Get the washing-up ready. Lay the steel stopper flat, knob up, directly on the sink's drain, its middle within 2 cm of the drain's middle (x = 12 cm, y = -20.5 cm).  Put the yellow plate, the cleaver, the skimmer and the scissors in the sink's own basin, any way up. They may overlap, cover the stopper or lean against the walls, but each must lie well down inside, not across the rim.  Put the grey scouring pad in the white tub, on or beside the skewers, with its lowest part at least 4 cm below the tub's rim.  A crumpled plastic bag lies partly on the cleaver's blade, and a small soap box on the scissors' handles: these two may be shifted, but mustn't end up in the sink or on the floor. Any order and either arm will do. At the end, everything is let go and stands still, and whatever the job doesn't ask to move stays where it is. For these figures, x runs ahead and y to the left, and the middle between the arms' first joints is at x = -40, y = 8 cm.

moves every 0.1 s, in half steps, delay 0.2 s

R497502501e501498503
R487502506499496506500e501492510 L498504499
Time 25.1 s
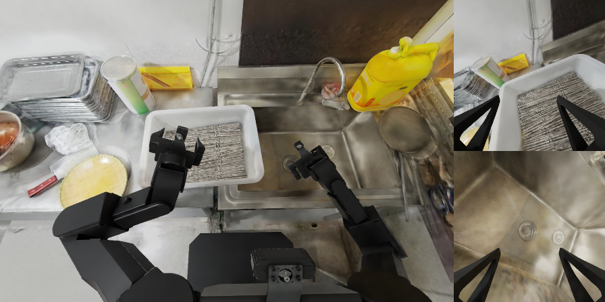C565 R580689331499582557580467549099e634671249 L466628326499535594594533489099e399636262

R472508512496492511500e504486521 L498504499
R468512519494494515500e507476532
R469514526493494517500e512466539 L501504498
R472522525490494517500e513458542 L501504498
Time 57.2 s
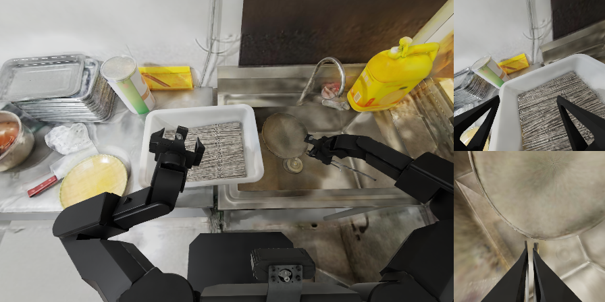C565 R593696340473594523544491589009e644610276 L466628326499535594594533489099e399636262

R497544505
R498550512
R493564512
R495546501
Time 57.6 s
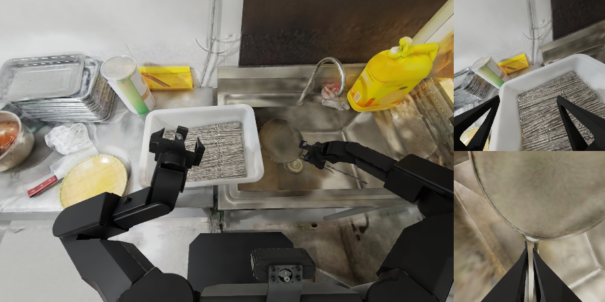C565 R591708340473594523544491589009e641616279 L466628326499535594594533489099e399636262

R496546502
R498550512
R493564512
R494546503
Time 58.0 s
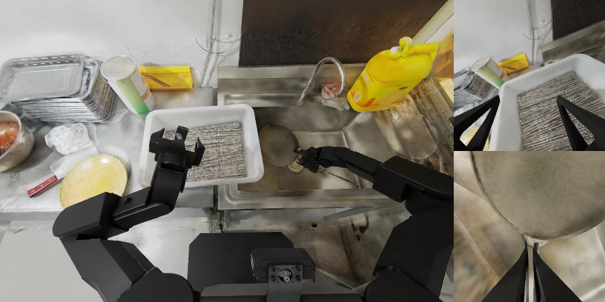C565 R590720340473594523544491589009e637622283 L466628326499535594594533489099e399636262

R500546504
R502552513
R502538513
R501532503
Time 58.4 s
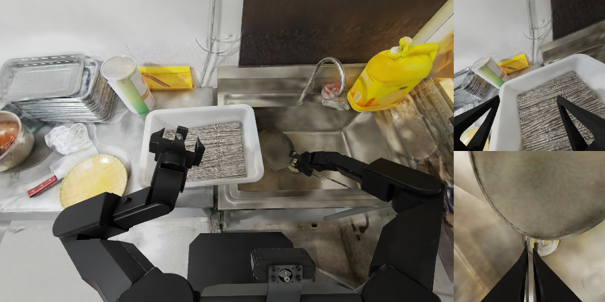C565 R588731339473594522544491590009e632629286 L466628326499535594594533489099e399636262

R506526510
R505530515
R502536508
R502520504
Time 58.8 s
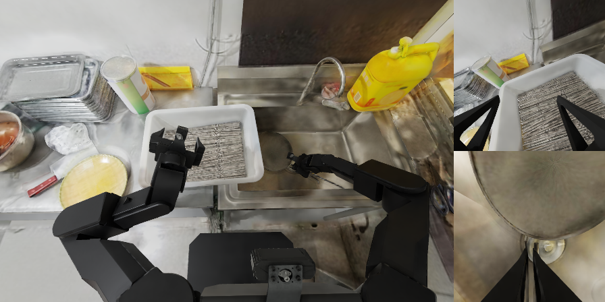C565 R588739340473594523544491589009e628634287 L466628326499535594594533489099e399636262

R506504506
R506492510503500499536
R505490512503500499536
R505490512503500499528
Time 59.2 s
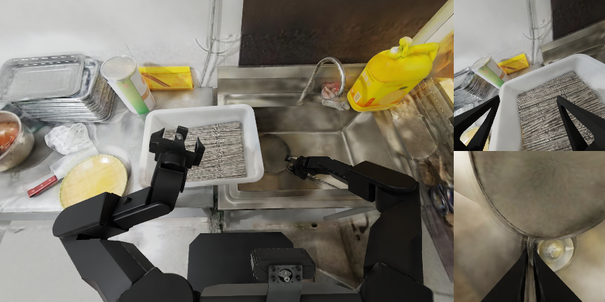C565 R587743339473594522544491589013e625637288 L466628326499535594594533489099e399636262

R505490512503500499508
R505490512
R502490513
R502490513
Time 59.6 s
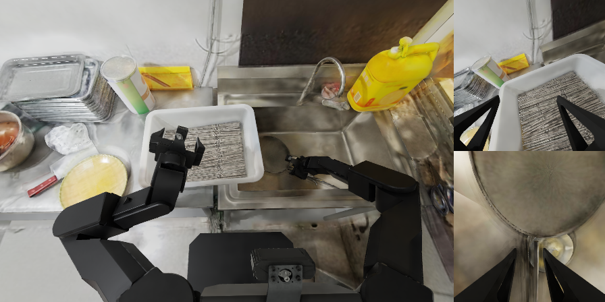C565 R588744339473594522544492589044e626636288 L466628326499535594594533489099e399636262

R506452506
R511410504
R510376506506498506500
R526374508507500504500
R534390492
R536400486504498505500
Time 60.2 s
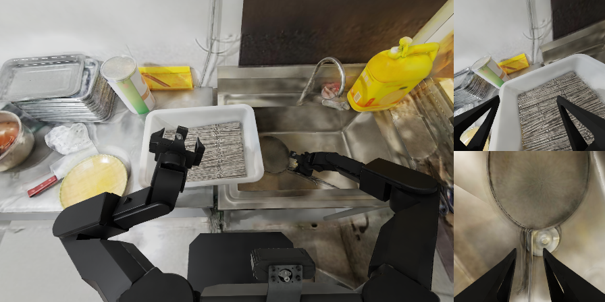C565 R591730339475594522544491589044e633628285 L466628326499535594594533489099e399636262

R550402485
R559402485e552432445
R560402488e546436443
R560406484
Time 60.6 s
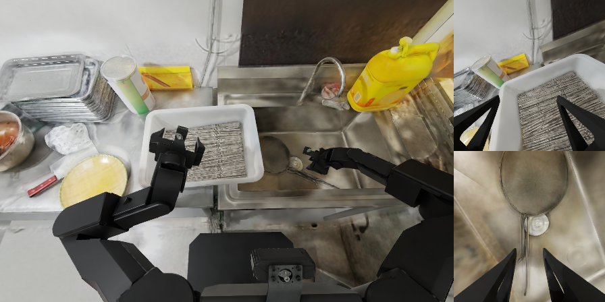C565 R600712335474594522543491590044e643616276 L466628326499535594594533489099e399636262

R535444488
R513474498
R496490500
R490492501
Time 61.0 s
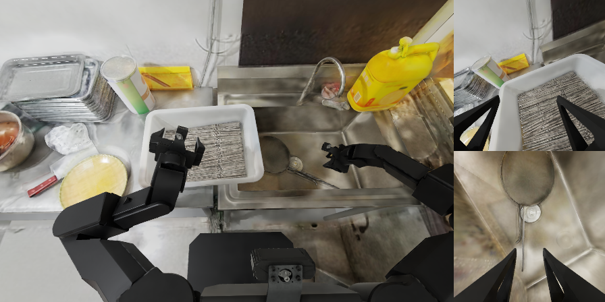C565 R611699333474594523545490589044e650607267 L466628326499535594594533489099e399636262

R490492501
R490492501
R490492501
R490492501
R490492501
R490492501
R492492502
R495492504
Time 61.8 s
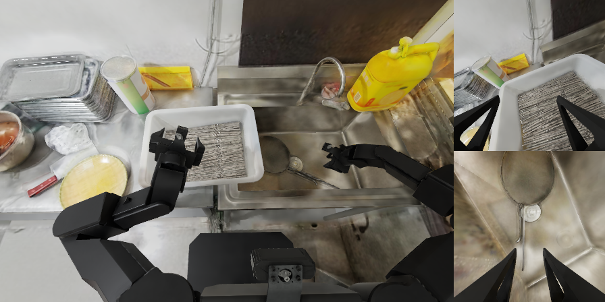C565 R611699332474594523545490589044e651607267 L466628326499535594594533489099e399636262

R497492505
R498494503
R498494503
R498494503
R500494504
R500494504
R501496503
R501496503
R499496502
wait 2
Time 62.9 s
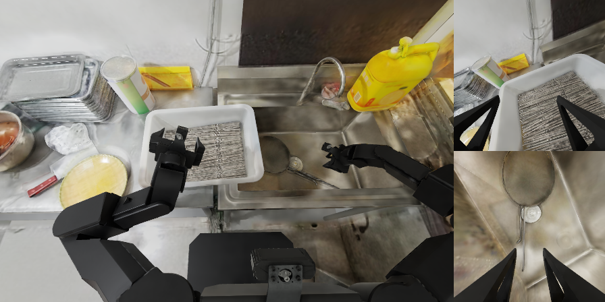C565 R610699332474594523544490589044e651607267 L466628326499535594594533489099e399636262

hold
hold
R532474493497516501522
R563448483496532502522
R585430480501538503511
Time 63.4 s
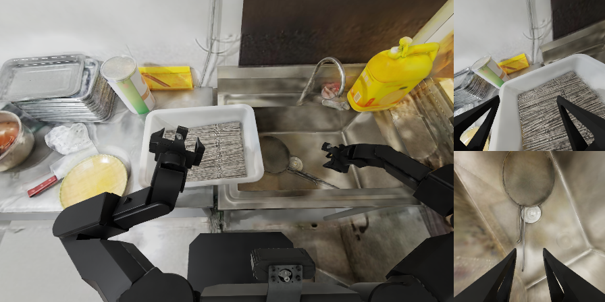C565 R610698332474594523546491589049e651606265 L466628326499535594594533489099e399636262

R596432477498542503500
R582434478498538503500
R577432482500536504500
R583432476500536504500
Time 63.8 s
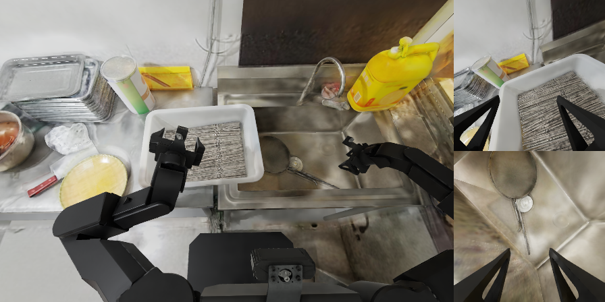C565 R625686328478594526568496573065e657602253 L466628326499535594594533489099e399636262

R599436472499540502500
R588448472501534503500
R577460477502526501500
R570466478499524502500
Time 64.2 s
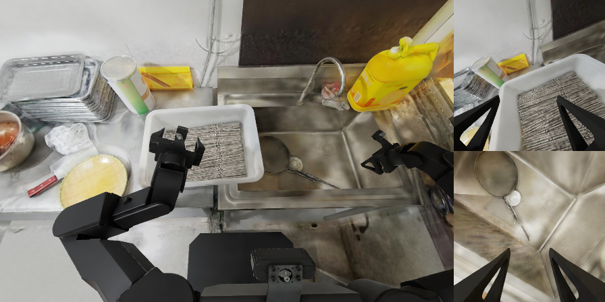C565 R641673323483594528584499554065e661599239 L466628326499535594594533489099e399636262

R554476490502518501500
R561478486503518499500
R568478477498518499500
R582470473502522501500
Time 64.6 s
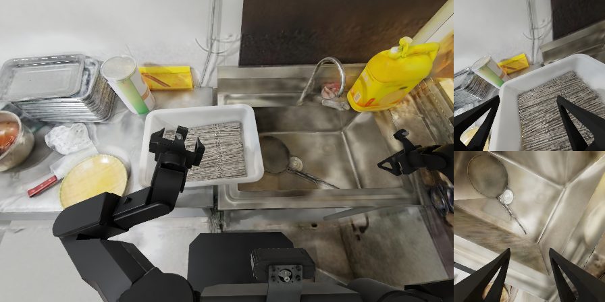C565 R650668319485594529590500544065e663599231 L466628326499535594594533489099e399636262

R566478482503518499500
R563484478501516498500
R568482474500516500500
R584478470502520501500
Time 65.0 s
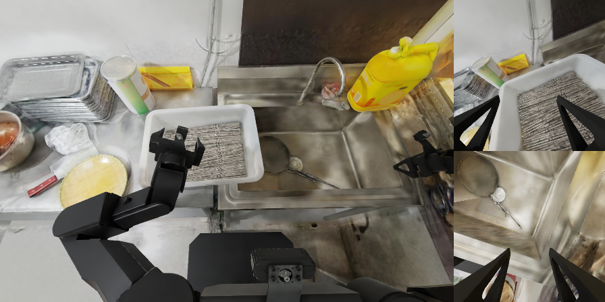C565 R661664315488595530594500535065e663599225 L466628326499535594594533489099e399636262

R569486475503518499500
R564488477501516498500
R566484473500514500500
R585478468500520500500
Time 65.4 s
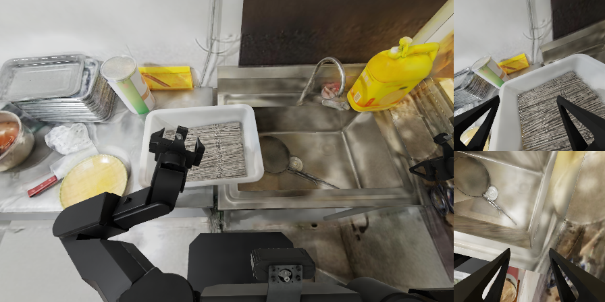C565 R672661311491595531596500527065e664599221 L466628326499535594594533489099e399636262

R569486473501518498500
R566486473503516499500
R571484469500516500500
R587480465500522500500
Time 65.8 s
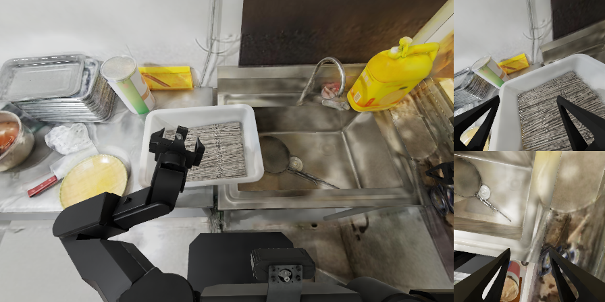C565 R682658307493595530598500520065e664599219 L466628326499535594594533489099e399636262

R564488472501516498500
R563488471503516499500
R569484468500516500500
R580482465500520500500
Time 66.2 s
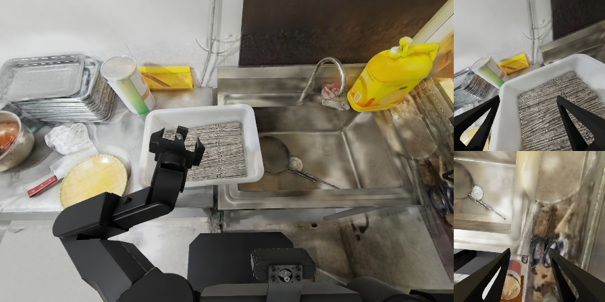C565 R692656302496595530599500513065e664600218 L466628326499535594594533489099e399636262

R563486474503516499500
R541508489502512501500
R525524501500508500500
R518532501
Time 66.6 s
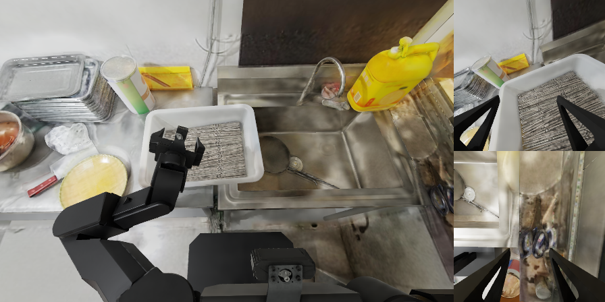C565 R704653297499595531600500503065e664600218 L466628326499535594594533489099e399636262

R514536496494502499500
R516532493494504499500
R515528490494504499500
R512526495
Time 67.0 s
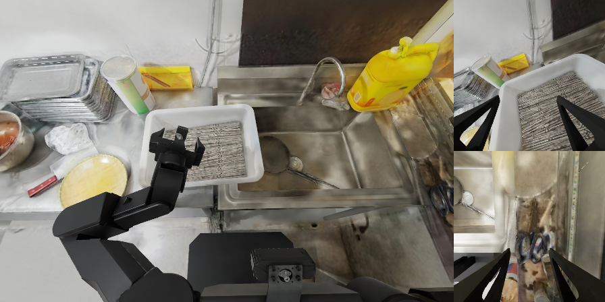C565 R706657299499594533600500502065e664599221 L466628326499535594594533489099e399636262

R512526495
R512526495494504499500
R511522493494504499500
R508516491
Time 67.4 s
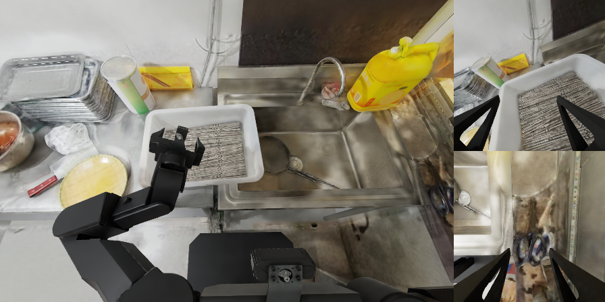C565 R707659300500594533600500501065e664599223 L466628326499535594594533489099e399636262

R508514491
R508512491
R508512491
R505512491
R505512491
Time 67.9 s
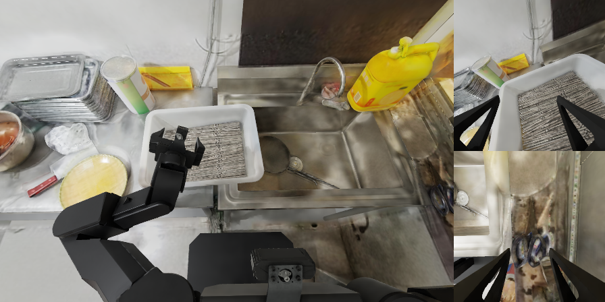C565 R708660300500595532600500500065e664599224 L466628326499535594594533489099e399636262

R505512491
R505512491
R505512491
R505512491
R505512491
R505512491
R503508495
R501504498
hold
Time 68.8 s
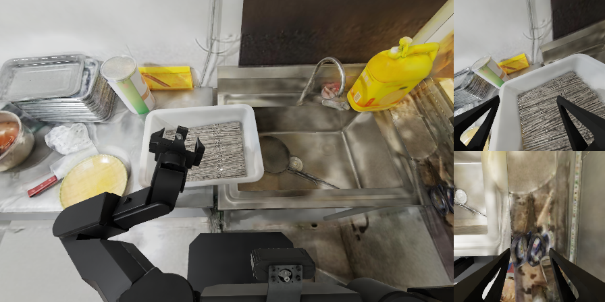C565 R708662299500595531600500500065e663599225 L466628326499535594594533489099e399636262

hold
R502530508
R503558518500502500500
R503556511496502500500
R504554509496504500500
R510560510498506499500
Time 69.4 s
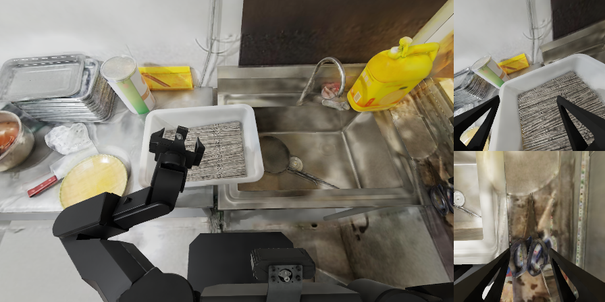C565 R708668302500595532600500500065e663600230 L466628326499535594594533489099e399636262

R510556503494504499500
R505542507
R509536512
R509534501
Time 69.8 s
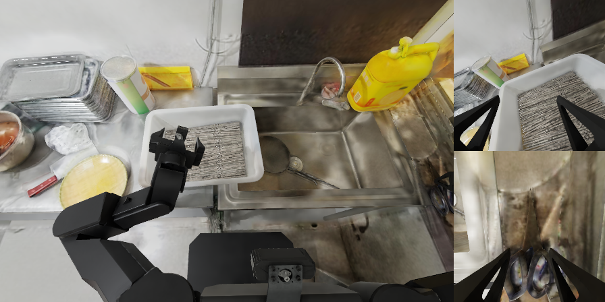C565 R708679305500595531600501498065e662602239 L466628326499535594594533489099e399636262

R506522497
R505512496
R506514494
R502510497498500499460
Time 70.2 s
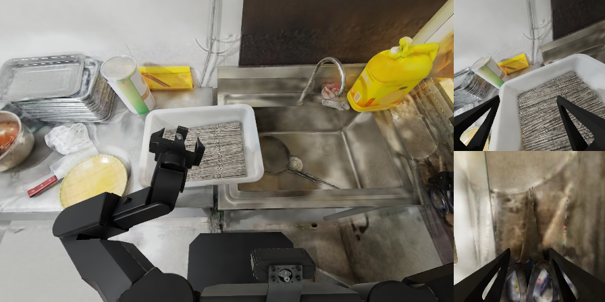C565 R709684306500595531600500497065e660605244 L466628326499535594594533489099e399636262

R502510497497500498460
R497508498497498501460
R496506500497498501462
R494508499497498501462
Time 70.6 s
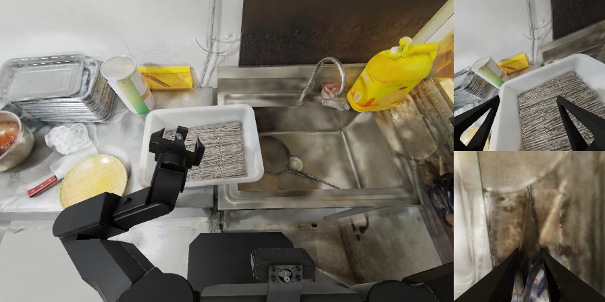C565 R710685306502595532600500495039e660605245 L466628326499535594594533489099e399636262

R494508499497498501462
R488496514
R480486530
R473470542
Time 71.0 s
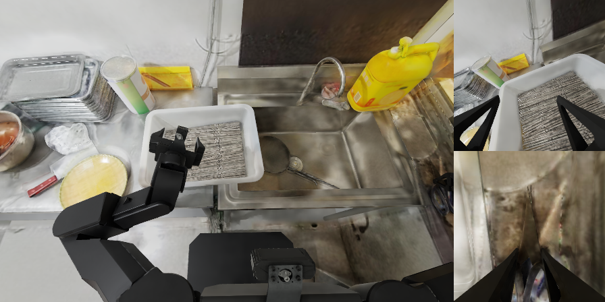C565 R710685306501595532600500496039e660605245 L466628326499535594594533489099e399636262

R466458555504496500490
R462430554506494501490
R460408551506496501490
R460394551509496501490
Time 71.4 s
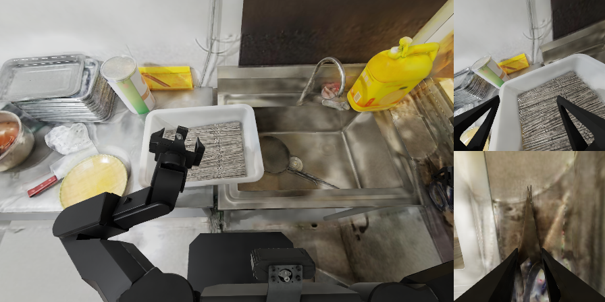C565 R707681310502596527600499495039e660603246 L466628326499535594594533489099e399636262

R458394541508496502490
R482432520509500501490
R495468509509498501490
R503490495
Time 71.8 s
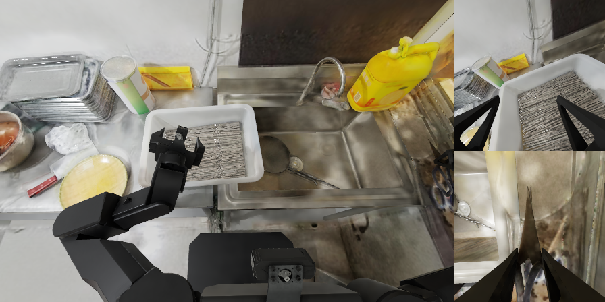C565 R699665320501596528600500497039e660598243 L466628326499535594594533489099e399636262

R506490494
R507490495
R507490495
R505490496
R505490496
R506490494
R507490495
R506490497
R506490497
R505490496
R478492510503504499490
R454494524504506498490
R425492538504498498490
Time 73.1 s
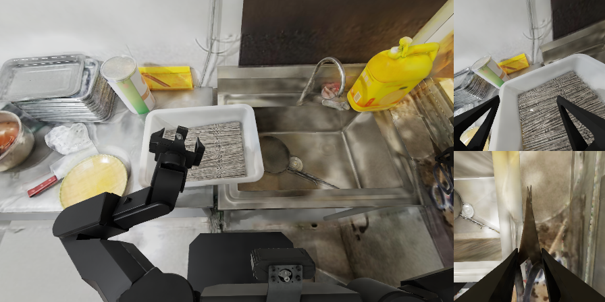C565 R698663321501596530600500496039e661598241 L466628326499535594594533489099e399636262

R440484532505494499490
R444482533507496500490
R444482537508502498490
R424484544508498498490
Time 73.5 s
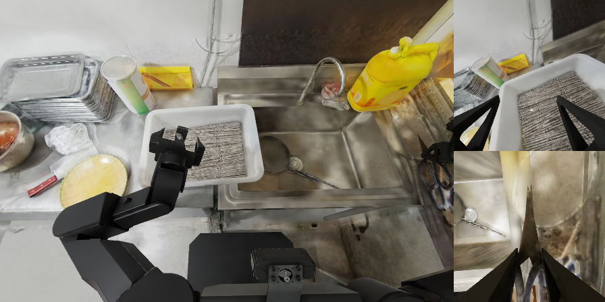C565 R689665325504596529600499492039e661598240 L466628326499535594594533489099e399636262

R443482532505496499490
R441482535505496499490
R438480543506502497490
R421482549505498499490
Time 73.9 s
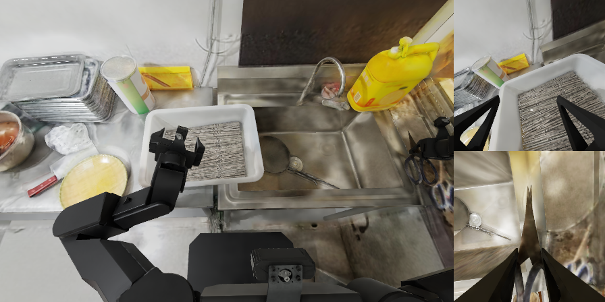C565 R680666329506595530599498488039e661598241 L466628326499535594594533489099e399636262

R436480539507494500490
R440484537507496500490
R441488535505502499490
R426492541504500500490
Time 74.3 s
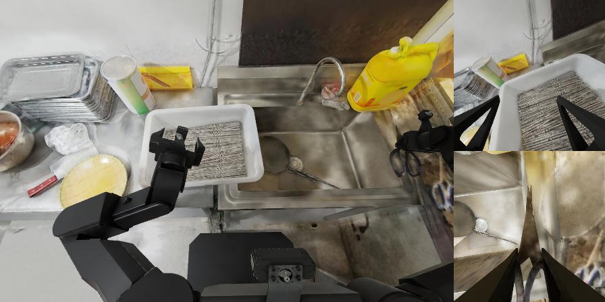C565 R669666336508595531599496486039e659597247 L466628326499535594594533489099e399636262

R432490537504496500490
R437504533504496500490
R446518529
R436528530500502500490
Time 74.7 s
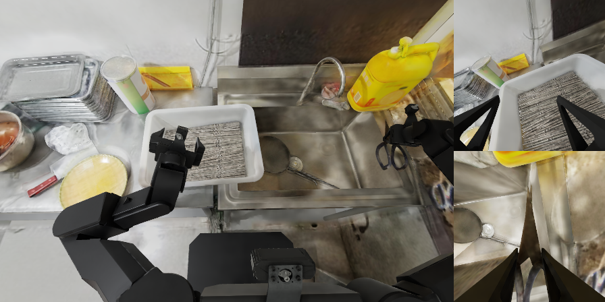C565 R659665343510594533598495483039e657597253 L466628326499535594594533489099e399636262

R446514526
R448522526502494501490
R462538522
R463556520500502500490
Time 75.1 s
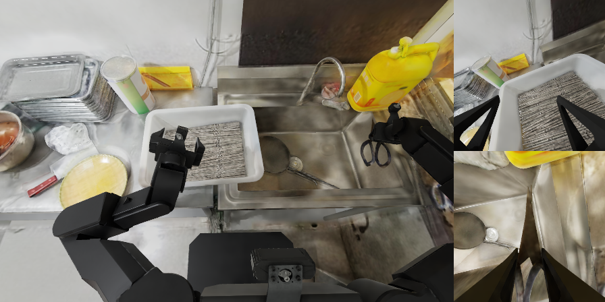C565 R650671348512594533598494482039e653599260 L466628326499535594594533489099e399636262

R468534519
R478532518
R493544517
R498566512
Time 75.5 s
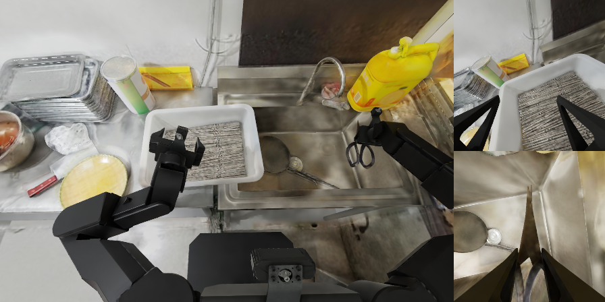C565 R642681351511594533598494483039e650603267 L466628326499535594594533489099e399636262

R492544509
R492536514
R496542519506502501490
R497566514
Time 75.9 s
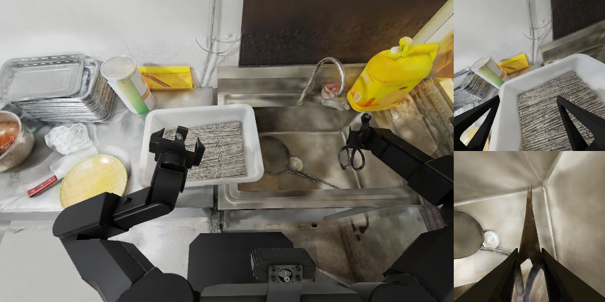C565 R641692352512594532598494482039e647608272 L466628326499535594594533489099e399636262

R493548505
R498538512
R499540522
R496562519
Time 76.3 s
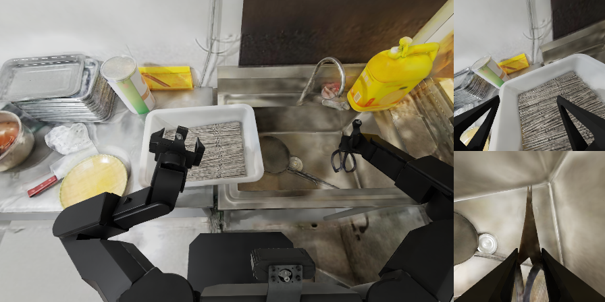C565 R639704353512594533598494482039e644614276 L466628326499535594594533489099e399636262

R494548506
R499540511
R501544522
R502560520
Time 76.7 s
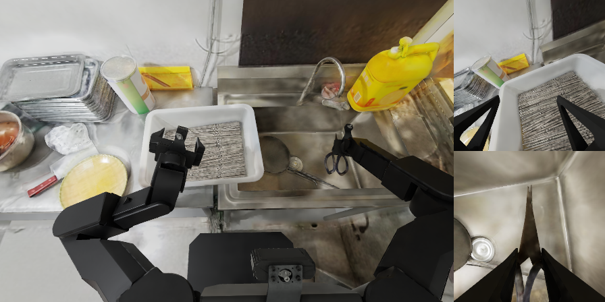C565 R637716355511594533598494483039e639621281 L466628326499535594594533489099e399636262

R495548509
R499542511
R504544521
R507556520503506499490
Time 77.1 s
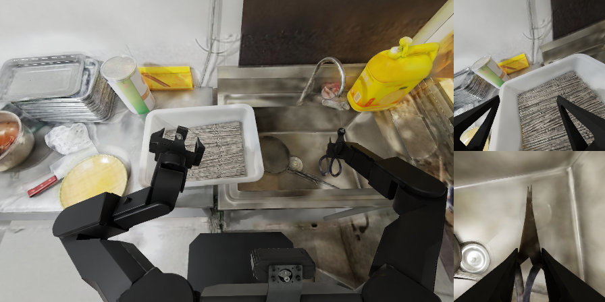C565 R636727356511594533598494483039e633629284 L466628326499535594594533489099e399636262

R499556509
R504538509
R516524512504504498490
R521522512504504498490
